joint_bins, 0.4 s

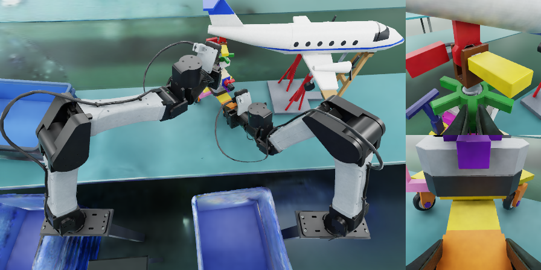R joints 39 121 48 57 9 3, 420 -97 61, 84 47 -27, 49 -87 0, 50. L joints -49 121 92 22 -21 -1, 457 -37 243, 88 -47 -12, -47 -88 -3, 8. Camera -85 -3 714, 49 1 -87, 1 -100 -1

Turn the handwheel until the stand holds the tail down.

127 129 128 129 125 127 98 111 155 177 96 62 114 13
